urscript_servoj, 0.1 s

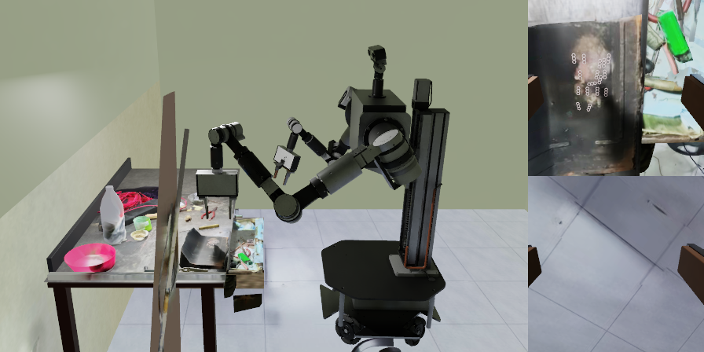R joints 114 -62 -92 -115 33 118 -26, 466 -462 -77, 28 1 -96, 64 -75 18, 74. L joints -146 -78 123 -84 -43 126 50, 678 430 115, 0 0 -100, -100 -2 0, 74. Torso joints 378. Base. Camera 453 2093 873, 4 -94 -34, -100 -4 0
servoj([1.9969, -1.0801, -1.6045, -2.0016, 0.5777, 2.0641, -0.4578]) # right
rq_move(0) # right
servoj([-2.5569, -1.3624, 2.1427, -1.4676, -0.7423, 2.1905, 0.8801]) # left
rq_move(0) # left
set_torso([0.378])
set_base([0.000, 0.000, 0.0000])

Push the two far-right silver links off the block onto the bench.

set_base([0.010, 0.000, -0.0172])
